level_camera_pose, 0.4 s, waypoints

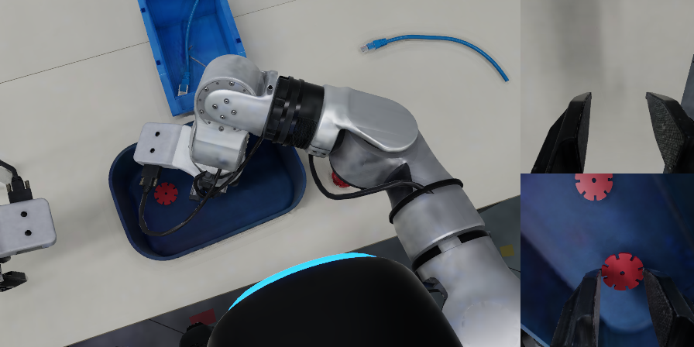R -61 634 189, -12 99 4, 22 -2 98, 30. L -282 594 79, 12 99 4, 33 -1 -94, 41. Camera 693, 0 96 30, 100 0 0
R485658297488599504522498598030 L429649270512599504533499406041

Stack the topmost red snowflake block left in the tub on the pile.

R519650301493600499483500599025 L429649270512599504533499406040
